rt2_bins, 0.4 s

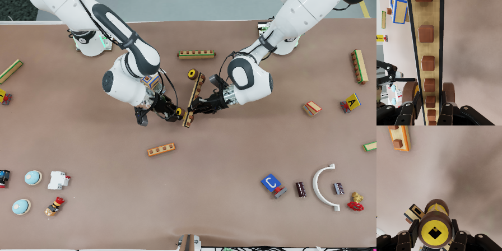R 464 -28 131, -1 61 -79, -92 -33 -24, 52. L 448 34 123, 4 -80 -60, -2 60 -80, 31. Camera 861 37 1038, -35 -2 -94, -1 100 -2

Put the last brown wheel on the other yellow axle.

0 129 128 127 128 128 128 223 128 128 128 128 128 128 255
